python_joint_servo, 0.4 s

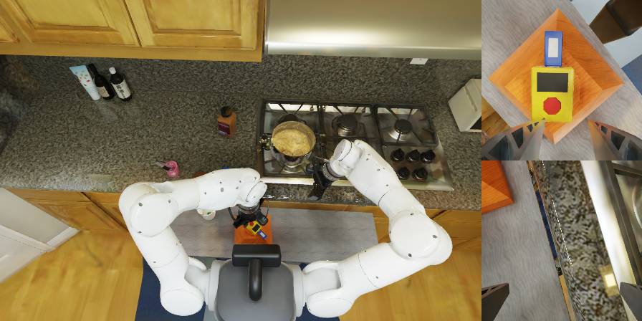R joints 71 -49 -79 -101 72 25 59, 401 -240 134, 8 24 -97, 95 -30 0, 84. L joints -63 -74 42 -119 -67 15 -58, 258 14 96, -6 -4 -100, -74 68 2, 35. Camera -99 27 1172, 51 2 -86, 2 -100 -1
right.servo_j([1.236, -0.857, -1.385, -1.768, 1.263, 0.428, 1.024])
right.gripper.move(0.084)
left.servo_j([-1.097, -1.297, 0.727, -2.070, -1.176, 0.270, -1.004])
left.gripper.move(0.035)

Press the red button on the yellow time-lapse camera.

left.servo_j([-1.230, -1.149, 0.686, -2.158, -1.182, 0.294, -1.121])
left.gripper.move(0.084)
